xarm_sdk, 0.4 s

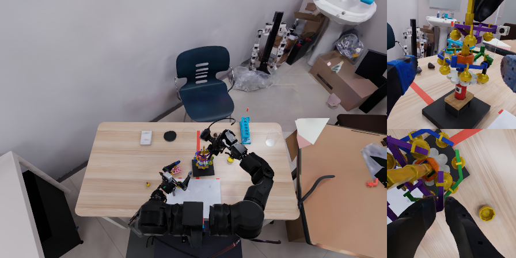R 381 -54 205, 16 31 -94, 86 -51 -2, 4. L 303 77 172, 72 -65 24, -68 -72 9, 80. Camera -139 9 1249, 53 2 -85, 1 -100 -2
right.set_servo_cartesian([381.1, -53.6, 204.8, -179.0, -20.5, 59.3])
right.set_gripper_position(42)
left.set_servo_cartesian([303.3, 77.0, 171.5, 19.7, -74.9, 117.6])
left.set_gripper_position(748)

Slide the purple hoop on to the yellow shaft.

right.set_servo_cartesian([381.9, -51.2, 206.0, -179.0, -21.2, 60.1])
right.set_gripper_position(0)
left.set_gripper_position(751)
